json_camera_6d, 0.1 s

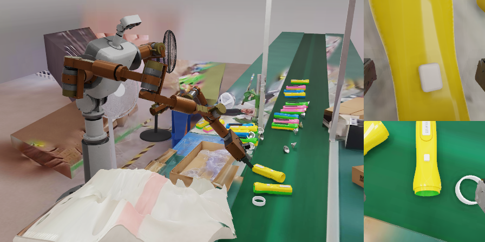R 300 179 1620, 67 71 22, -6 34 -94, 73. L 220 22 2368, 46 76 46, 55 16 -82, 66. Camera 861, 0 -94 -34
{"right": {"position": [0.300, 0.179, 1.620], "rotation": [0.742, -0.613, -0.270, -0.060, 0.341, -0.938], "gripper": 0.073}, "left": {"position": [0.220, 0.022, 2.368], "rotation": [0.694, -0.628, 0.352, 0.555, 0.156, -0.817], "gripper": 0.066}}

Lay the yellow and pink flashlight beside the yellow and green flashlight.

{"right": {"position": [0.300, 0.179, 1.620], "rotation": [0.742, -0.613, -0.270, -0.059, 0.342, -0.938], "gripper": 0.074}, "left": {"position": [0.219, 0.022, 2.368], "rotation": [0.695, -0.629, 0.349, 0.554, 0.159, -0.817], "gripper": 0.066}}
